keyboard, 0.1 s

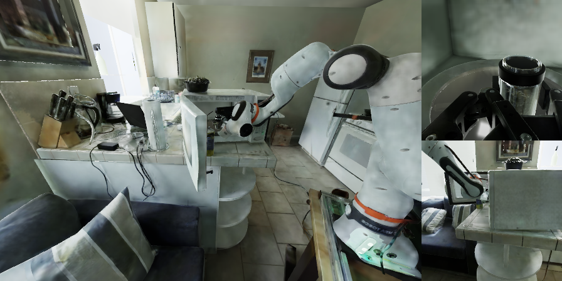R 53 281 947, -35 14 93, 94 -1 35, 43. Camera 727, 1 42 91, 100 -1 0

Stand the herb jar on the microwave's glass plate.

> x40
